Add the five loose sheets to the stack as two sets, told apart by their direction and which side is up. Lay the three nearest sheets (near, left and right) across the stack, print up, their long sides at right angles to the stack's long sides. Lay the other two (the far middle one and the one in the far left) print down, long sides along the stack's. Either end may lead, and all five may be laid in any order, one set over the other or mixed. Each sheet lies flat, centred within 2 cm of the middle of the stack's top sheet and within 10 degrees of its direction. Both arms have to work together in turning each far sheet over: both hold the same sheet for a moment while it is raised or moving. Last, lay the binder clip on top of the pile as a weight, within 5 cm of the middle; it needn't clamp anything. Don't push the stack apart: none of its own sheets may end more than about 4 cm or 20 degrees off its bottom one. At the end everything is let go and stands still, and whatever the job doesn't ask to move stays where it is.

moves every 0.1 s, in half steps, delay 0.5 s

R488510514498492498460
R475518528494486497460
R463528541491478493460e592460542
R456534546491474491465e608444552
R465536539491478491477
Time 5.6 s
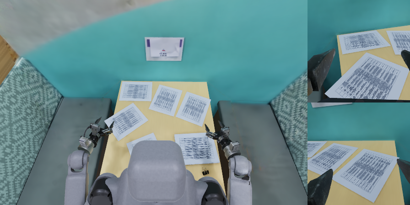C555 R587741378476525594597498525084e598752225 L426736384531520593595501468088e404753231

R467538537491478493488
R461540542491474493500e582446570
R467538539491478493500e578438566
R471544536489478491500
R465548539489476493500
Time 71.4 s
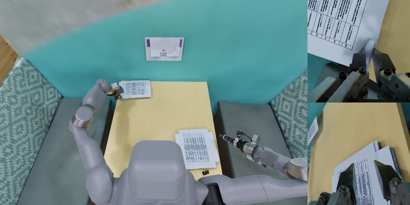C555 R605773371442549565567574503029e635658278 L431788460526590535537524410011e405688352

hold
hold
hold
hold
hold
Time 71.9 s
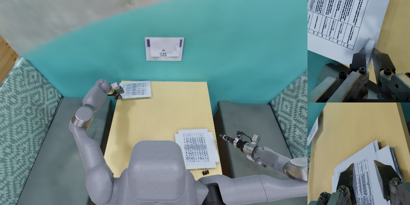C555 R605773371442549565567574503029e635658278 L431788460527590535537524410011e405688352

hold
hold
hold
hold
R478496503498506502517 L515496478498498498490
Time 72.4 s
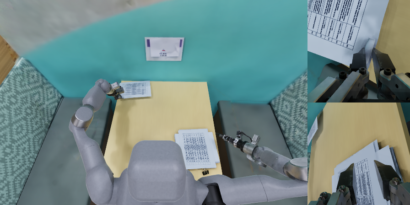C555 R605773371442549565567574503029e635658278 L431787460527590535537524410011e405688352

R456494506499510504517 L530492456
R432492507501510506512 L547490441497498496490
R428492508501510506500 L556492434
R424490508501510508500 L555492432496500497490
R425488510501510508500 L558492434493498495490
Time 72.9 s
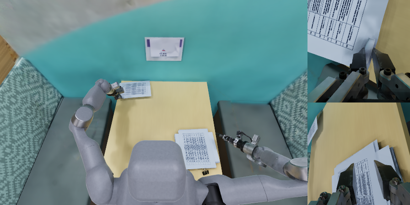C555 R604773372444550566567574501033e635658278 L431787459526590535539524411011e403687350

R421488513501512508500 L556492434493496493490
R419488515501512508500 L552494435491494491490e470498476
R445490509501506506500 L535498457493496495490e484500486
R447490511501506506500 L537500459493498495490
R442494516501512506500 L539500446491496493490
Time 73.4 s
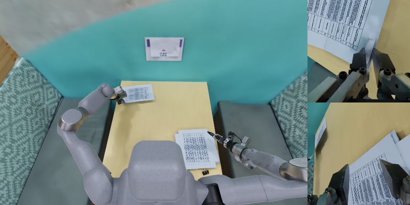C555 R586772373449548572562578493045e635657277 L442784443527590533543519412011e394681343

R419490515503512508500 L546498437489494491490
R447492509503506506500 L531498460493498493490
R447494509501506508500 L533500459495496495490
R442500516501510506500 L537500447491492493490e495478491
R419496515501512510500 L551500433489494491490e499472492
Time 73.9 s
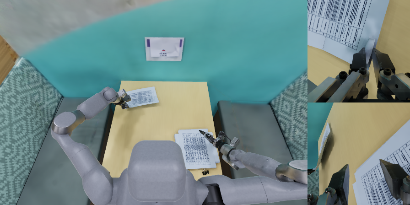C555 R574772376454546576559580487045e636662276 L450783432530591528548511413011e390679339

R447492511501508508500 L527500460494498497490
R447492511501508508500 L526502456494494497490
R442500518501510504500 L533502445491488495490
R422496519501512510500 L547500433489488491490e497480492
R452488517503510510500 L532502455491494495490e510468501
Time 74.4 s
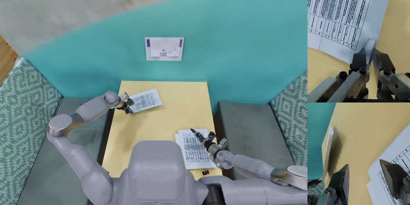C555 R559773379459545580554582482045e640679273 L459782420534591524554501416011e387678336

R452488519503510510500 L525504458494492499490
R444502520501512506500 L534502449491486495490
R422502521502514512500 L547502429489486493490
R450496515501508508500 L530502456493492495490e508474499
R450500515501508508500 L532504451493490495490e512468500
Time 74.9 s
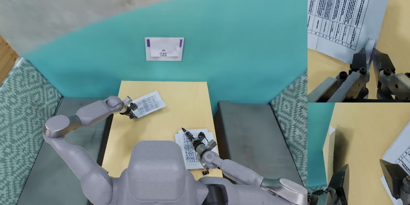C555 R546773381463543582548585477045e639708267 L467782408537591520561492421011e385675334

R444506522501512506500 L529502448492484497490
R426512520499512510500 L543502430489484495490
R452504515501508508500e440578504 L529500458496490497490
R459506514499506506500e439568496 L527500460495492495490e514470502
R464512515499510504500 L527502460493488495490e517464504
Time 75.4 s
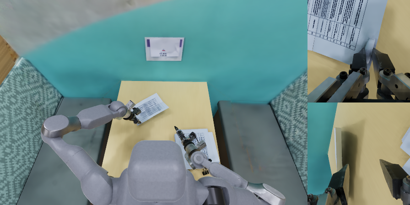C555 R534774385470542586543586474045e630735266 L474782398538590519571485431011e386671333

R460510516499508506500 L522504457494490499490
R463508513499506506500 L519502463496490499490
R474504514500506502500e447544493 L518502469496492497490
R483502508e455534484 L511500480e515478504
R491506505501504504500 L508502487e517474506
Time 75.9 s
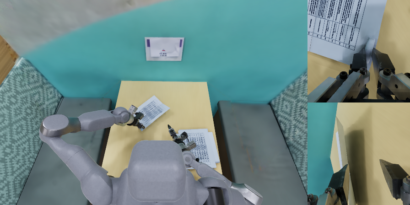C555 R522777388475541588537588470045e616753269 L482781387540590518578477441010e387668332

R495506507 L506502485498498500490
R491506505498504502500 L508504481
R489504506e464522491 L508502483498496498490
R487500508e462524487 L510502485e511486505
R493506507500506502500 L510502485498496498490e513484504
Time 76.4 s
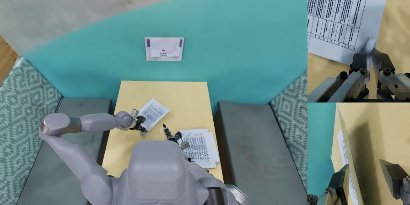C555 R515779390477540589533589469045e604763268 L486781381541589518581474447010e389664333

R497504504 L506502487
R496504503 L501504492
L499502496
L499502496
L499502496
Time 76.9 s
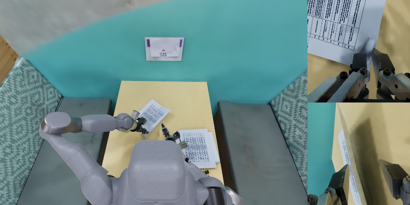C555 R513779391478540589532589468045e599767267 L488781378542589518582472450010e390662333

hold
hold
hold
hold
hold
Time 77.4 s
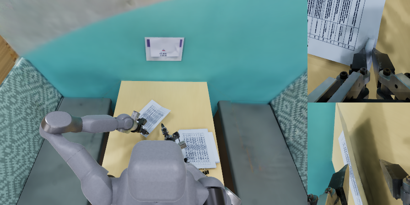C555 R512780391479540589531589467045e597768268 L489781377542589518582471450010e391661334

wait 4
R492508519500492500500
R485516540500484500500
R494518557502492498500
R496518561
R486516548 Le510488503
R487516540 Le510486503
R493510521500498500460
R497504506500498500460e490506499
R500500500500500500465e491504493
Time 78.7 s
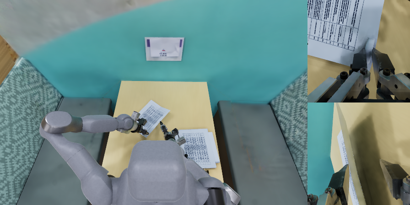C555 R509784400474540588533589469045e596768273 L488781377542589518582472450010e391661334

R502500500500502500484
hold
R502504498
R502504498
R502504498
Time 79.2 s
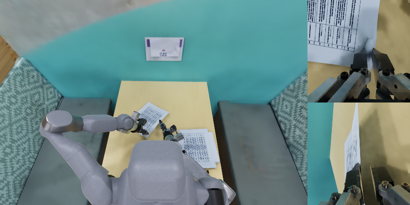C555 R507785406473540588534589470002e593770277 L488781377542589518582472450009e392659334

R502484500 L498482502
R502464500 L498464502
R501432504 L501434504
R501408504 L501416504
R499396506 L503408508
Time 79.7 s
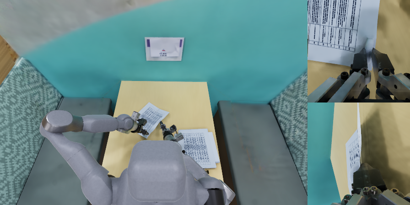C555 R507785405473539588534589470001e592770277 L489782376542589518582471450009e392658333

R499398506e482504535 L503408506
R497412506e478506529 L501424506
R499428506 L501438506e510458470
R499458504 L499468504e512468484
R499480504 L497488504
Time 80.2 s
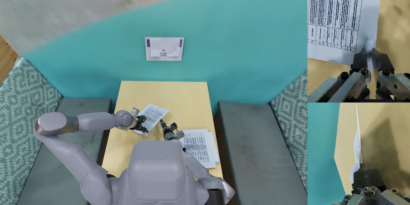C555 R508772405474542587534588468001e591770281 L488766376542589517582471451009e390652327

R496494503
R498494502
R498494502
R498494502
R498494502
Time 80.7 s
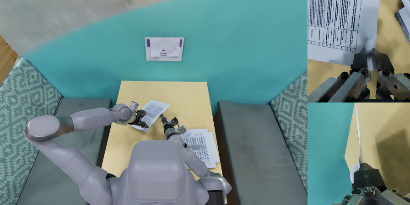C555 R508759405474540588534589469001e589770286 L489754376542589518582471450009e390645321

R500496502
hold
hold
hold
R500522500 L500526502
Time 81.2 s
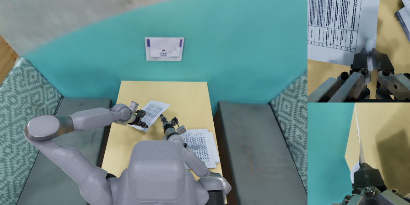C555 R507758405474540588534589469001e589770286 L489754376542589518582471450009e390645321

R500548500 L500550502
R501570496 L497564496e518512532
R501568494 L497560494e520508530
R501556494 L497552496
R501546494 L497542496
R499536496e493504479 L497532496
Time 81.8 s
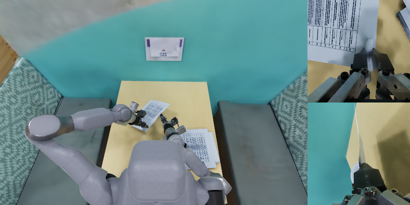C555 R507761406474539588533590471001e589770285 L489758377542589519582472450009e391646323

R501530496e493506481 L500526498
R500524498 L500524498
R502520498 L500520498e514498512
R500518498 L500518498e514496512
R500520498 L498516498
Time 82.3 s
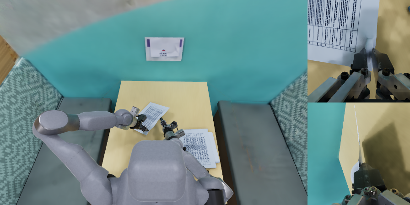C555 R507773406474539588534589470001e590771279 L488769377542589518582472450009e394648328

R500520498 L498518498
R499518496 L499516496
R499510496498500500532 L499510496
R499506496498500500532 L500506498
R500504498498500500525 L501504496
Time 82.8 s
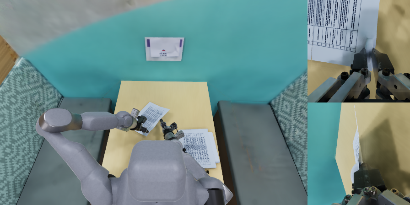C555 R507777406474539588534589470001e589771277 L489773377542589518582472450009e396649331

R500502498500500500509 L503502494
L505502493
L505502493
L503500494
L503500496
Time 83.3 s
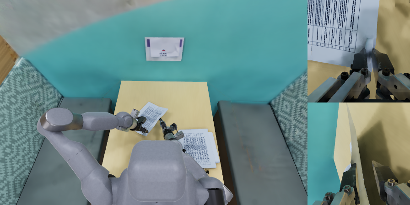C555 R507779406474540588534589469030e589771276 L488775377541589519582472450009e396650332

L504500497
hold
hold
hold
hold
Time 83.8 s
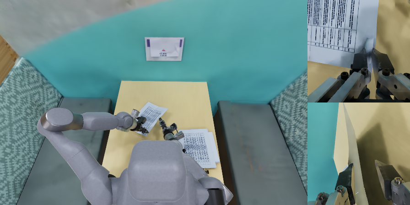C555 R507779406474540588534589469031e589771276 L488776377541589518582472450009e396650332

R503504490 L500508500
R505506479 L500514500
R507510475 L498518500500500502491
R505508477 L496518503
R506508481 L496516503
R504506483 L494514503
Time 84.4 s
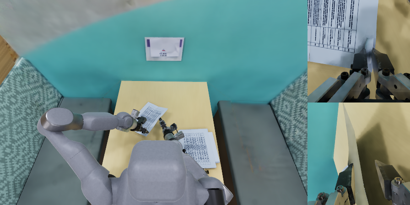C555 R508779405474540588534589470031e590771275 L489776377542589518582471450009e396650332

R503504490 L495508505
R503504490500498500514 L495508505
R502504488500498500514 L497510504
R504506485498500500510 L496512503
R503502492 L494508503
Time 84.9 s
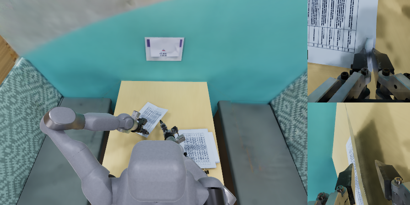C555 R509781400474540588534589470031e592770270 L489780376542589518582472450009e397652334

L494504503
L497502504
L497502504
L497502504
L496502503
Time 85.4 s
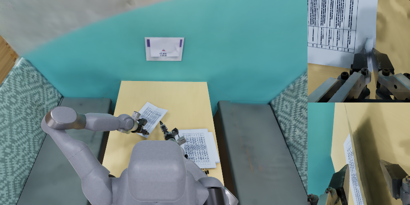C555 R509782397473540587534589469045e594770268 L489781376542589518582472450009e398653335

hold
hold
hold
hold
hold
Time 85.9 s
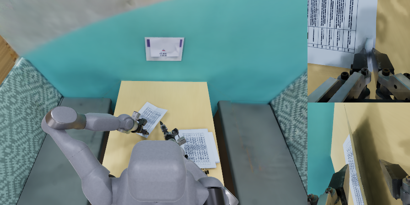C555 R510782397473540587534589469045e594769269 L489782377541589518582472450009e398653335

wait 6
R495496511502490500500
R491490519502480500500
R491492542502482498500
R487500554502488498500
R483508555
R480514549
R483510526502500502460e474512516
R489504508500500500460e484508502
R494500501500500500465
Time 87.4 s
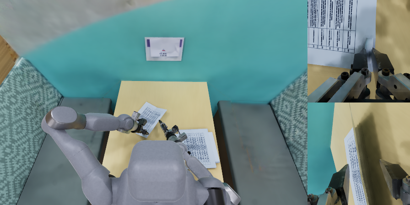C555 R507782404463541584537589474045e596768274 L488782377541589518582472450009e398653335

R496498501500498500484
R498498500500498500492
R498498500500500500492
R498498500500500500492
R498478500 L500480500
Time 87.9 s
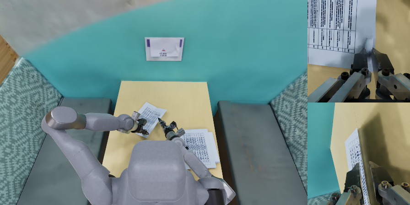C555 R505784409463540584537589474009e592770278 L488782377541589518582472450009e398653335

R498458500 L500460500
R498428502 L502432502
R501412504 L502416502
R501400504 L503406504
R499398504e482502533 L503406504
R499414504e479504527 L503424504
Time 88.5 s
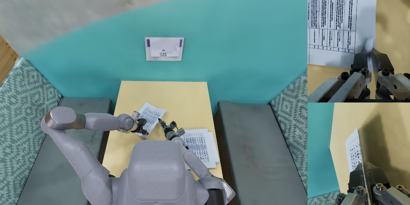C555 R504781408463541583538589473009e592770280 L488779376541589517582472450009e397651333

R499430504 L503440504
R498464500 L502468500
R498482502 L502486502
hold
hold
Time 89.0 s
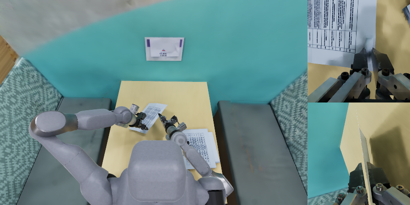C555 R505761409463541583538589473009e591770286 L488758377541589518582472450009e394643324

hold
hold
hold
hold
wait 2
L500500500500500500518
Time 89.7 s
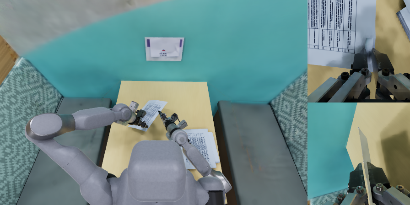C555 R505756409463540584537589474009e589770289 L489754377541589518582472450009e394640321

L500500500500500500518
L500500500500500500515
L500500500500500500505
hold
hold
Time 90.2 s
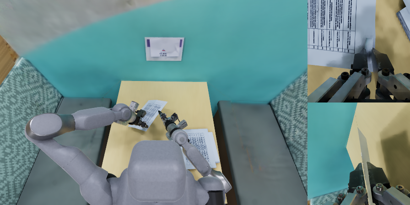C555 R505756409463540584537589474008e589770289 L489754377541589518582472450015e394640320

hold
L489490481
L479480464
R518480500504496501492 L468474456
R536462501508492501492 L464474458e479478436
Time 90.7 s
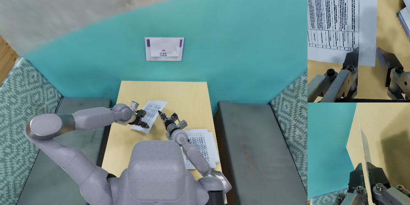C555 R504756409463540584537589474008e589770289 L488754377541589518582472450025e392640318

R557452504510492499492 L463482477503500504500e497470446
R559452504508492499492 L461490493505498505500
R563448504510492499492 L462494499505498505500
R543468504506496499492 L476496499e511476476
R543470504506498499492e522488487 L481500507504498503500e524466483
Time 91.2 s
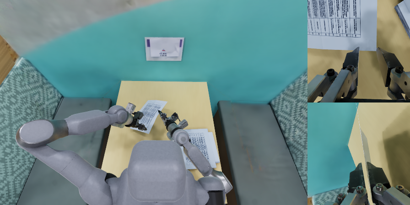C555 R507752409459538583537590478008e592768288 L483749370542589518582472450025e389639312

R544460500506492501492e528484484 L472502514507498505500
R561450504510492499492 L470502514507496505500
R545468506506496499492 L483502508e521476489
R543472504506496499492 L483502510503500504500e531468492
R547462502508492499492 L474504514505500505500
